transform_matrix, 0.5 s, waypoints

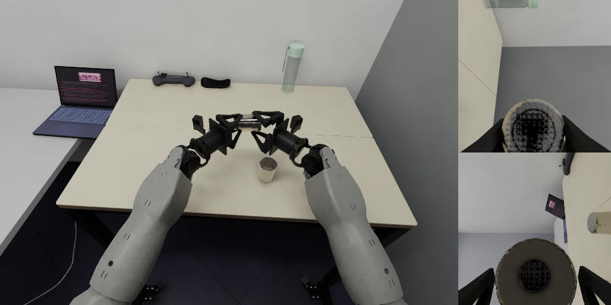R 696 -21 201, 70 72 0, 0 0 -100, 75. L 698 30 201, 71 -70 1, -1 1 100, 49. Camera 162 59 647, 68 0 -73, 0 -100 0
right matrix: 0.717 0.004 0.697 0.696 -0.697 -0.001 0.717 -0.021 0.003 -1.000 0.002 0.201; gripper: 0.075
left matrix: 0.701 -0.013 0.713 0.698 0.714 0.007 -0.701 0.030 0.004 1.000 0.014 0.201; gripper: 0.049

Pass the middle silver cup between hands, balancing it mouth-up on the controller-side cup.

right matrix: 0.712 -0.001 0.702 0.697 -0.702 -0.002 0.712 -0.022 0.001 -1.000 -0.002 0.197; gripper: 0.049
left matrix: 0.707 -0.009 0.708 0.694 0.708 -0.001 -0.707 0.025 0.007 1.000 0.006 0.196; gripper: 0.039
